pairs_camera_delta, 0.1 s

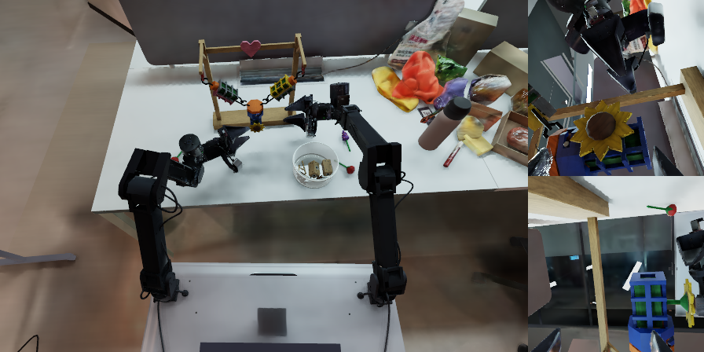R 82 -217 958, -97 1 24, -14 80 -58, 54. L -61 -138 902, 88 -44 17, -4 29 96, 63. Camera 865, -1 -48 -87

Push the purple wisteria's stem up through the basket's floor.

R: position x=+25 y=-7 z=+13 rotation rx=-4.5 ry=+6.4 rz=+3.4 grip=+1 | L: position x=-4 y=-3 z=+4 rotation rx=+8.3 ry=-1.2 rz=+2.1 grip=+1
